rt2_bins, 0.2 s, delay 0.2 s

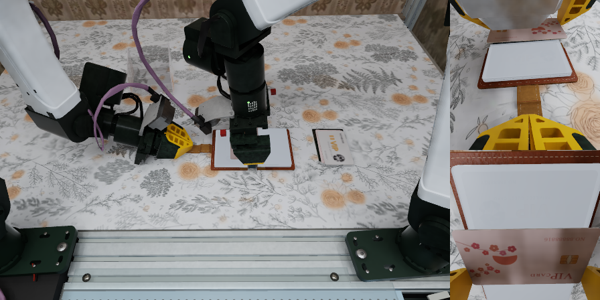R 209 -74 37, 2 -11 -99, 100 -1 3, 84. L 215 54 13, -3 -93 -37, -100 5 -4, 0. Camera -161 -33 457, 63 2 -77, 0 -100 -2

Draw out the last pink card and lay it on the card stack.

0 129 88 129 129 128 127 33 129 128 128 128 128 128 255
